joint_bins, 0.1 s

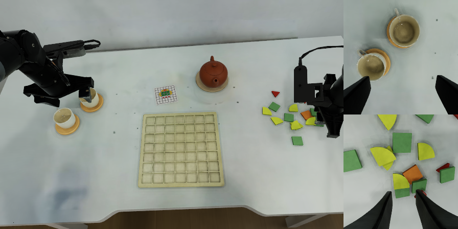R joints 1 107 -60 -6 36 -84, 361 -370 42, 16 -9 -98, 96 -22 18, 31. L joints 8 108 -83 -2 58 -8, 411 288 119, 17 -2 -98, 6 -100 3, 83. Camera 20 -2 630, 54 4 -84, -3 -100 -7

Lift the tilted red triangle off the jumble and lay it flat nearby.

130 129 126 125 132 143 80 128 128 129 127 127 128 214
